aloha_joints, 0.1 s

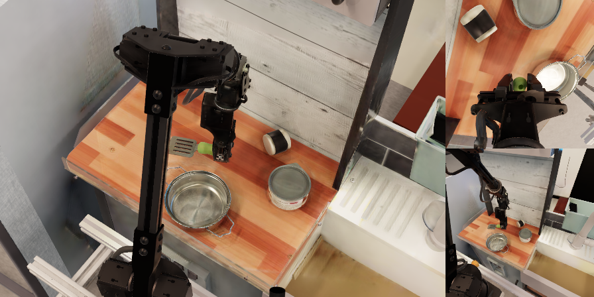R joints 18 31 20 4 50 -102, 284 94 55, -18 -3 -98, -88 -44 18, 22. Camera -191 -232 903, 46 32 -83, 57 -82 0
[0.314, 0.549, 0.343, 0.070, 0.872, -1.778, 0.44]

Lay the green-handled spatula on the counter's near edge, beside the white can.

[0.309, 0.531, 0.344, 0.049, 0.875, -1.763, 0.00]
